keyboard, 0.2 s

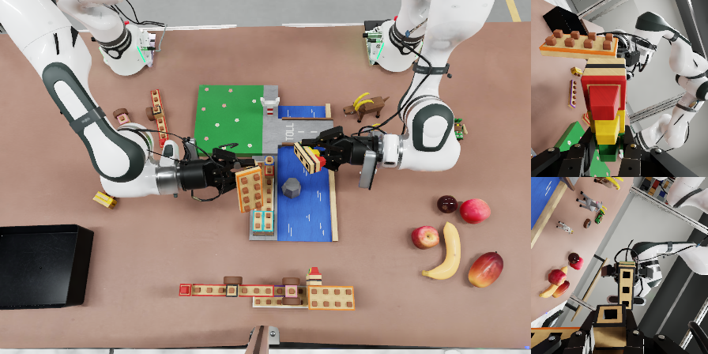R -51 755 288, 99 6 13, -1 -86 51, 32. L 94 762 347, -99 11 11, -5 -89 45, 31. Camera 1047, -2 94 33, 100 2 0

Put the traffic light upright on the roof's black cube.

R> x32 L> a18 r3 s7 k2 j1 x31
